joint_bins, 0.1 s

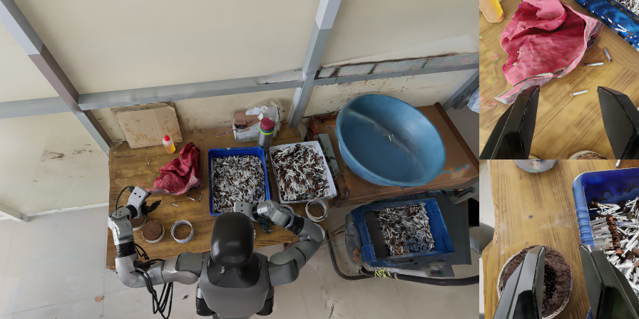R joints -58 -47 31 -37 42 63 44, 206 13 97, -3 74 -68, 100 2 -2, 26. L joints 11 73 50 -1 -39 42 -67, 250 325 143, 68 -45 -57, -54 -84 1, 47. Camera -121 1 1166, 48 1 -88, 5 -100 2

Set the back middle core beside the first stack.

141 117 118 129 128 119 133 82 128 128 128 128 128 128 128 147
